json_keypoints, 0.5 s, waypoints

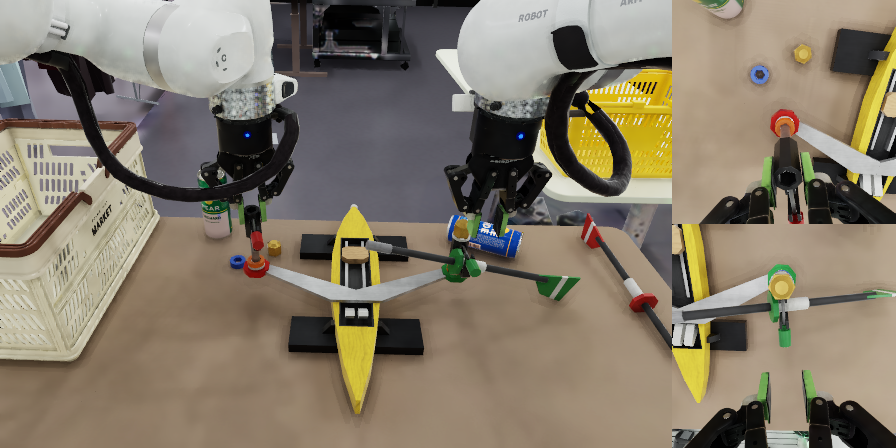R 490 -208 195, -1 0 -100, 10 -100 0, 33. L 570 129 155, 1 1 -100, 25 -97 -1, 26. Camera -93 -8 585, 83 1 -56, 2 -100 2
{"right": {"points": [490.3, -208.5, 314.9, 487.1, -182.3, 194.9, 492.3, -234.7, 194.9]}, "left": {"points": [568.1, 127.7, 275.2, 575.4, 107.0, 155.0, 564.2, 151.1, 155.4]}}

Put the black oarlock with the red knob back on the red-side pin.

{"right": {"points": [490.1, -208.2, 314.9, 487.2, -182.4, 194.9, 492.3, -234.4, 195.0]}, "left": {"points": [567.2, 127.3, 251.2, 570.9, 118.4, 131.2, 566.0, 137.8, 131.3]}}
